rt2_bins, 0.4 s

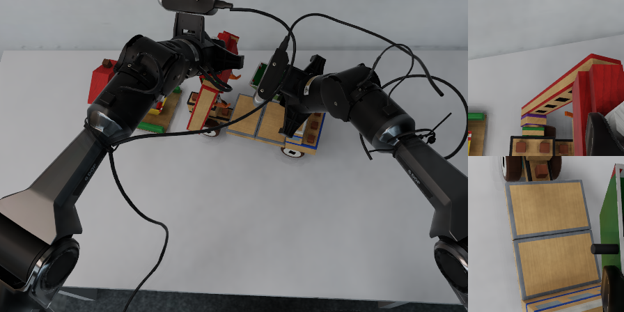R 420 -55 184, 46 35 -81, 86 -41 31, 2. L 464 67 269, 66 -26 -71, -28 -95 9, 21. Camera 1 -6 849, 41 6 -91, 1 -100 -6

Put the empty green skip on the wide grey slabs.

0 125 145 106 127 143 146 255 128 128 128 128 128 128 255
